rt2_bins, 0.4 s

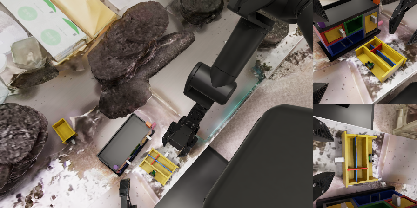R 217 -55 56, -7 50 -86, 99 13 0, 61. L 222 150 115, 48 -40 -78, -64 44 -63, 108. Camera 178 68 946, 22 -23 -95, -72 -69 0

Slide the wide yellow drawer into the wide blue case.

0 128 128 128 128 128 128 113 131 141 135 123 95 103 0
